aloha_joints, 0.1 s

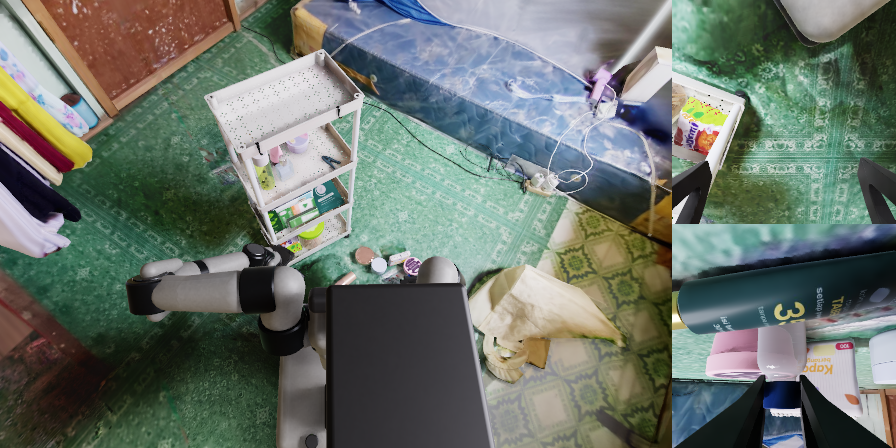R joints -7 28 -69 -39 -114 32 -9, 329 -260 57, 71 0 -70, -1 100 -1, 20. L joints -57 82 -94 -129 -33 14 -51, 245 241 358, 1 3 -100, -83 55 1, 89. Camera -161 43 1494, 46 0 -89, 0 -100 0
[-1.003, 1.423, -1.647, -2.243, -0.572, 0.246, -0.883, 0.99, -0.131, 0.494, -1.199, -0.673, -1.990, 0.565, -0.156, 0.23]

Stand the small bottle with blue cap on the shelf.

[-1.003, 1.423, -1.647, -2.243, -0.572, 0.246, -0.883, 0.99, -0.146, 0.531, -1.240, -0.729, -1.966, 0.576, -0.198, 0.00]
